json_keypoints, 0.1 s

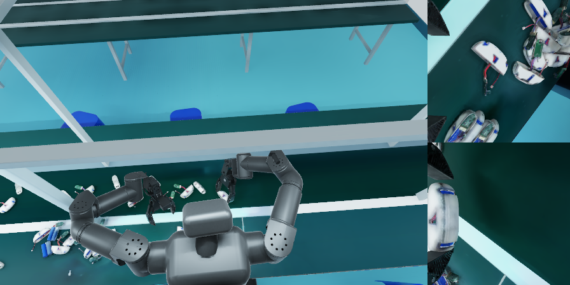R 341 -86 57, -47 28 -84, -81 -50 29, 96. L 232 240 84, -52 -10 -85, -55 80 24, 108. Camera -124 -33 1388, 54 -2 -84, -6 -100 -2
{"right": {"points": [397.5, -118.7, 157.5, 388.0, -56.4, 40.1, 293.8, -114.7, 74.0]}, "left": {"points": [294.7, 252.5, 185.4, 196.8, 291.3, 99.3, 266.9, 188.8, 68.4]}}

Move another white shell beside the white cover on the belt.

{"right": {"points": [397.9, -119.5, 162.7, 390.2, -64.9, 44.7, 300.6, -96.8, 79.2]}, "left": {"points": [311.8, 218.7, 196.1, 216.7, 245.5, 102.6, 307.3, 159.8, 73.7]}}
